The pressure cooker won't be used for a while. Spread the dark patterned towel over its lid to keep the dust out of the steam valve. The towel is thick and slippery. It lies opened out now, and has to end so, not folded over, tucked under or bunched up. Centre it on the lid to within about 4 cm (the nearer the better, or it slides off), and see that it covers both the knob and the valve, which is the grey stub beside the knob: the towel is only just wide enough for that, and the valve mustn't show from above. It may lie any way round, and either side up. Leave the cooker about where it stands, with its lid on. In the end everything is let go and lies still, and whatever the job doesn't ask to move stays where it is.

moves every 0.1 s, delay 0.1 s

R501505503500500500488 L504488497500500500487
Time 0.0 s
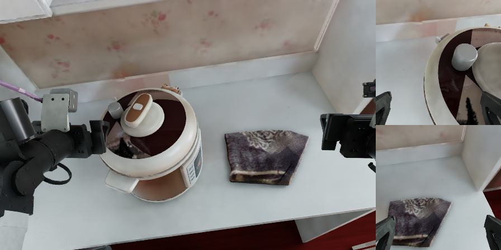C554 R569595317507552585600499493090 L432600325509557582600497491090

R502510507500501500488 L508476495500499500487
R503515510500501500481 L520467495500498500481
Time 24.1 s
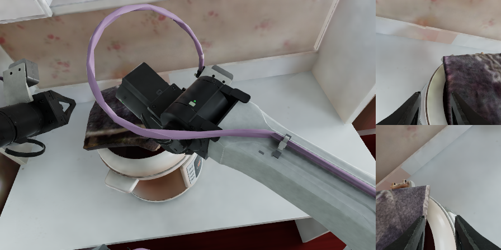C554 R497593327512562578586533460030 L423585328512558580596472506029

R490490479496491500500 L507495477495505497500
R490498484495493499500 L506497482496504497500
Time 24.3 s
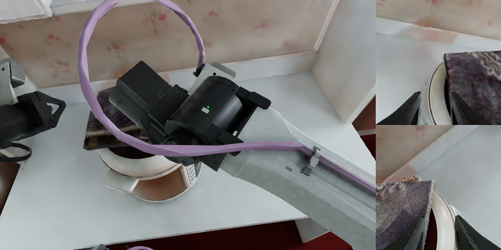C554 R497590324510562578587533463030 L423584325514560579596472504029

R490498486496493500500 L505495485497502498500
R490496488497494502500 L504494488499502498500
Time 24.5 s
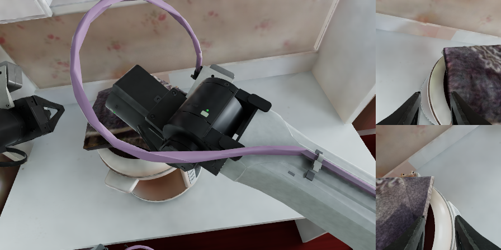C554 R496590322509563577588531464030 L423584322515561578596472504029

R490495488497495503500 L503493489
R490493488498495503500 L502493490
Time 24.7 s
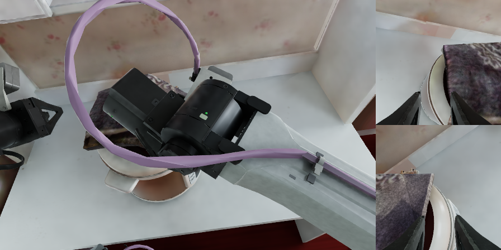C554 R496590321509563577589530465030 L423584321515561578596471504029

R491492488498495503500 L503492491
R492493490498496503500 L504493492
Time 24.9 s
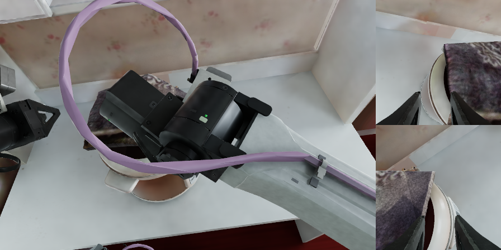C554 R495589319508563577589530467030 L422583320515561578596471504029

R493494493498497503500 L504495495
R494495496498497504500 L504497497
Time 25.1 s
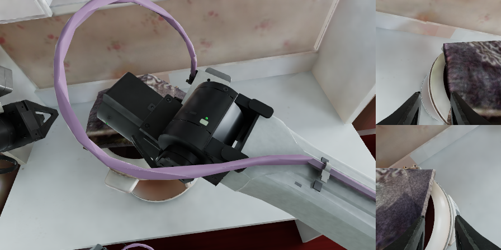C554 R495588318507563577590529467030 L422582319515561578596471503029

R494497497498497503500 L504497498
R493498497498497503500 L503497499
